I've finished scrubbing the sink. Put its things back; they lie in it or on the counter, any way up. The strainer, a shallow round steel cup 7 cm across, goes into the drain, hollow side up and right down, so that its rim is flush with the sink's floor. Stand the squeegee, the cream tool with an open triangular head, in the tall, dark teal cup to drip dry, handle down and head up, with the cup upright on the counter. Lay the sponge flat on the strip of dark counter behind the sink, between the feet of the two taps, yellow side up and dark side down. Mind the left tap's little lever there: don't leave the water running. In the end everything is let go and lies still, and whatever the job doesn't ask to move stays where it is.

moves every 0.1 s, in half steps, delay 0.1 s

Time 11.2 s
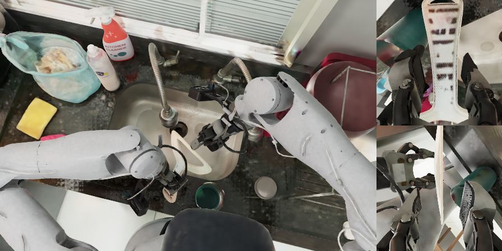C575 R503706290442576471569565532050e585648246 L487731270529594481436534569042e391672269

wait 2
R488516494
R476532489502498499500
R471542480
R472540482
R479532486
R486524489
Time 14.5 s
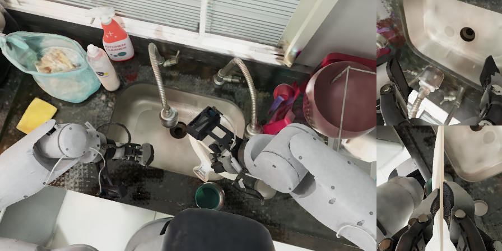C575 R511685277457589517565517574003e598630216 L461726288558581499419558501092e369675232

R515484439509488492498 L452520524490462490505
R511494447505490493498 L452520524490462490508
R507498458503492495498 L455520521490464490506
R504500476503496497498e501492476 L470514511492478494500
R501500486e496490480 L476512509493482495505
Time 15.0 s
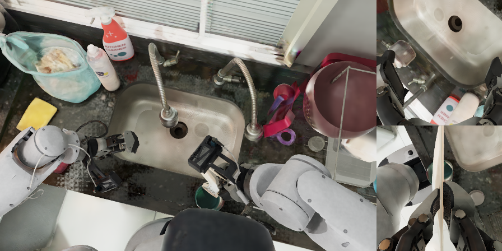C575 R514683265460590517559511580003e602629208 L451731293563577511428564474102e367676221

R504500492502498499498 L476510512496480495505
R501500492 L475510510495482497500
R502500493 L481508508495486497500
R501500494 L485508507497488497500
R499500496502500499498 L485508504497490497500
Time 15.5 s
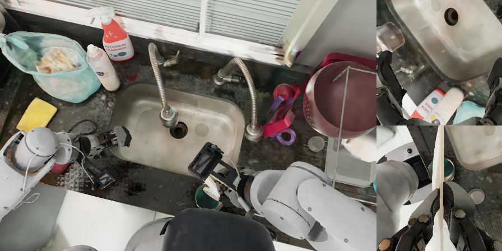C575 R515684263461590517558510581003e602628205 L446732296564574518435566462106e367676216

R499500496 L487506503496492498500
L488506504496490498500e501488494
R500498497 L489506506497490497500e499488493
L490504503499494498500
L493502501
